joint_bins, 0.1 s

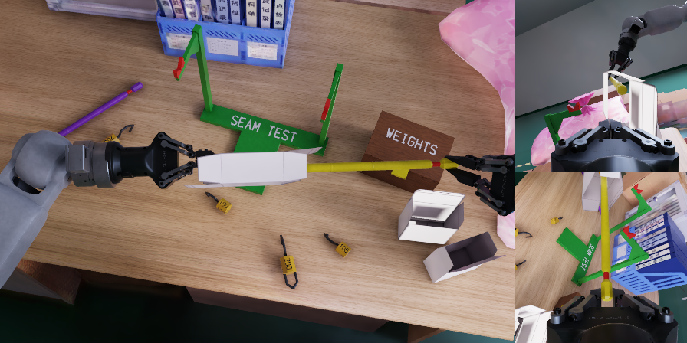R joints 58 13 -90 103 32 16 -49, 507 -223 336, 42 70 -58, 68 18 71, 15. L joints 60 -31 -20 -100 -49 -11 59, 456 126 301, 25 -97 1, -92 -24 -32, 2. Camera 92 -6 1163, 38 8 -92, 21 -98 0

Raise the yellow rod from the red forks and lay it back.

128 128 128 128 128 128 128 0 125 126 130 127 130 130 126 0
